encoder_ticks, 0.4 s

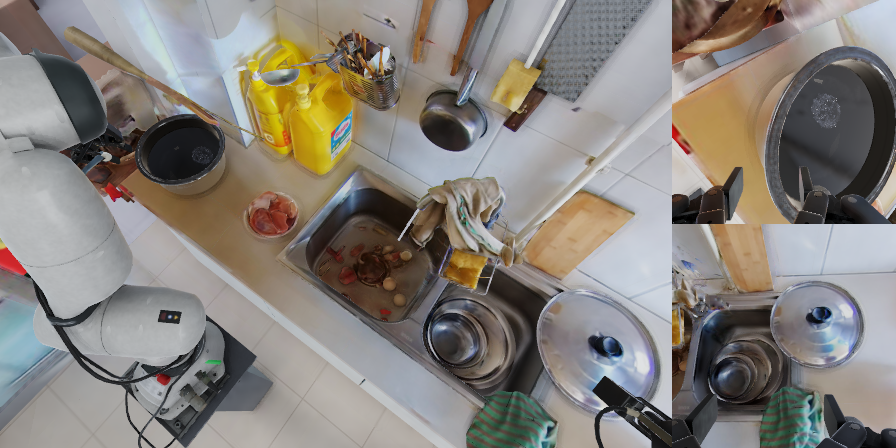R joints -3 -64 -10 -163 -6 127 -6, 346 -375 389, 47 0 -88, -3 -100 -2, 88. L joints 33 20 43 -120 -48 115 44, 252 788 158, 43 -25 -86, 75 -43 50, 51. Camera 98 -40 958, 36 27 -89, 59 -81 0
2017,1320,1932,193,1984,3493,1985,88,2421,2280,2538,681,1498,3357,2547,51

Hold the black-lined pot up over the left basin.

2017,1320,1932,193,1984,3493,1985,89,2422,2291,2529,675,1478,3370,2561,50
